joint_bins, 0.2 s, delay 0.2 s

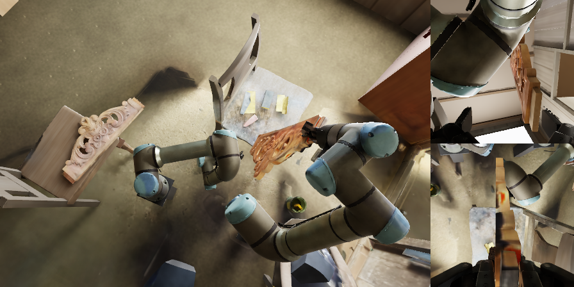R joints 63 -93 32 -34 -73 -16, 360 -247 692, 21 23 -95, 14 95 27, 24. L joints 32 -7 114 -180 88 52, 372 -35 76, 17 -24 95, -15 -96 -22, 87. Camera 43 -49 1529, 21 9 -97, 38 -92 0

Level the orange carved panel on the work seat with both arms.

128 128 128 128 128 128 1 126 125 127 133 128 130 164
